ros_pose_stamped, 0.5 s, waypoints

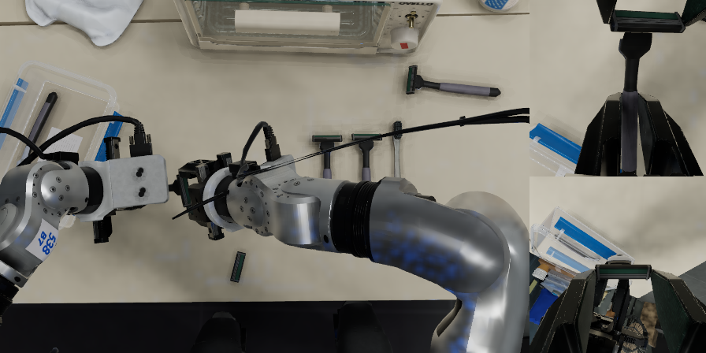R 258 106 123, 21 57 -79, -92 -15 -35, 38. L 265 158 92, 12 -44 -89, -99 -9 -9, 11. Camera 150 -6 842, 17 4 -99, -2 -100 -4
right_pose: {position: {x: 0.2581, y: 0.1055, z: 0.1227}, orientation: {x: -0.753, y: 0.574, z: 0.097, w: 0.307}}
right_gripper: {position: 0.0379}
left_pose: {position: {x: 0.2648, y: 0.1585, z: 0.0919}, orientation: {x: 0.710, y: -0.664, z: 0.200, w: 0.123}}
left_gripper: {position: 0.0108}

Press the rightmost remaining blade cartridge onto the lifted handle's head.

right_pose: {position: {x: 0.2621, y: 0.1075, z: 0.1167}, orientation: {x: -0.751, y: 0.577, z: 0.097, w: 0.305}}
right_gripper: {position: 0.0000}
left_pose: {position: {x: 0.2644, y: 0.1568, z: 0.0924}, orientation: {x: 0.708, y: -0.664, z: 0.204, w: 0.127}}
left_gripper: {position: 0.0000}
